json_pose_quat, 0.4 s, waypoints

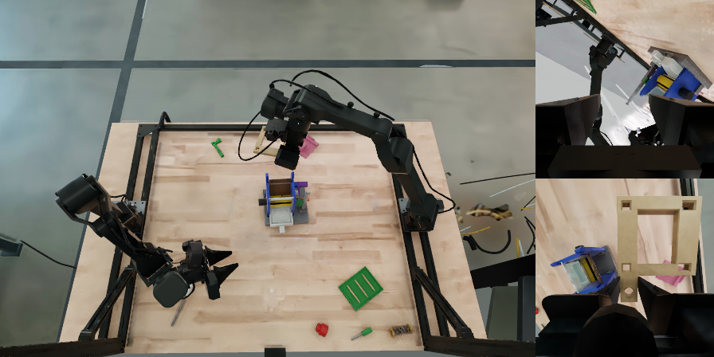R 177 -46 172, -5 14 -99, 95 -29 -9, 24. L -136 122 120, 35 -92 -20, 71 40 -58, 51. Camera -302 28 1027, 42 -1 -91, 0 -100 1
{"right": {"position": [0.177, -0.046, 0.172], "rotation": [0.073, -0.804, -0.589, -0.020], "gripper": 0.024}, "left": {"position": [-0.136, 0.122, 0.120], "rotation": [0.382, 0.221, 0.743, -0.502], "gripper": 0.051}}

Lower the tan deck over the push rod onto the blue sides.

{"right": {"position": [0.079, -0.079, 0.211], "rotation": [0.078, -0.735, -0.672, -0.056], "gripper": 0.000}, "left": {"rotation": [0.382, 0.222, 0.743, -0.502], "gripper": 0.052}}
